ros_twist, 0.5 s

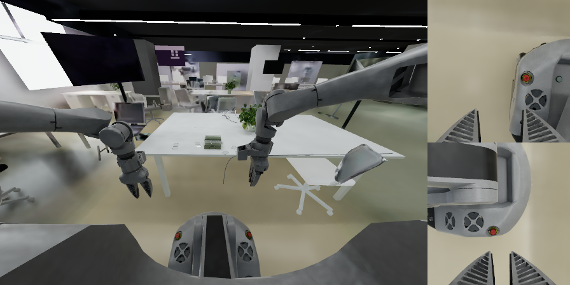R 176 -182 132, 0 0 -100, 100 -4 0, 20. L 147 352 78, 0 1 -100, 10 -99 -1, 50. Base. Camera -240 24 601, 87 -2 -50, -2 -100 2

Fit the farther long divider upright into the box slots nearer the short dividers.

right_twist: {linear: {x: 0.000, y: 0.000, z: 0.000}, angular: {x: 0.00, y: 0.00, z: 0.00}}
right_gripper: {position: 0.020}
left_twist: {linear: {x: 0.000, y: 0.000, z: 0.000}, angular: {x: 0.00, y: 0.00, z: 0.00}}
left_gripper: {position: 0.050}
cmd_vel: {linear: {x: 0.050, y: 0.000}, angular: {z: 0.000}}
